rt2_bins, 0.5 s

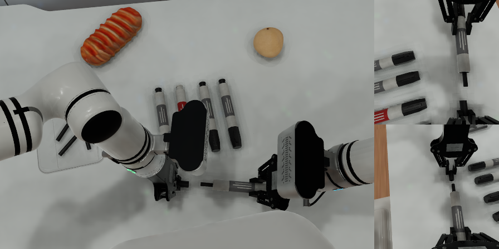R 251 -116 52, 10 49 -87, 98 -20 0, 18. L 280 23 31, -5 -25 -97, -98 19 0, 13. Camera 97 22 774, 36 -4 -93, -11 -99 0

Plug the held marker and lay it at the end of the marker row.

0 128 128 128 128 128 128 255 126 124 139 122 129 125 255
